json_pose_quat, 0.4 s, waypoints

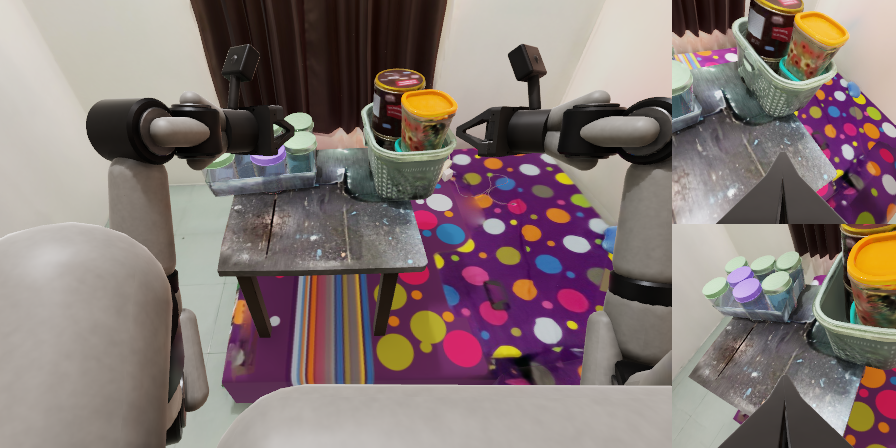R 548 -142 335, 71 57 -41, 50 -82 -28, 0. L 548 140 337, 71 -57 -41, -50 -82 28, 0. Base. Camera 63 58 619, 70 1 -72, 1 -100 -1
{"right": {"position": [0.548, -0.142, 0.335], "rotation": [0.259, -0.826, -0.154, -0.476], "gripper": 0.000}, "left": {"position": [0.548, 0.140, 0.337], "rotation": [0.258, 0.826, -0.154, 0.477], "gripper": 0.000}, "base": [0.000, 0.000, 0.000]}

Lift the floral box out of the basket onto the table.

{"right": {"rotation": [0.258, -0.827, -0.155, -0.475]}, "left": {"rotation": [0.257, 0.826, -0.155, 0.477]}, "base": [0.019, -0.004, 0.000]}
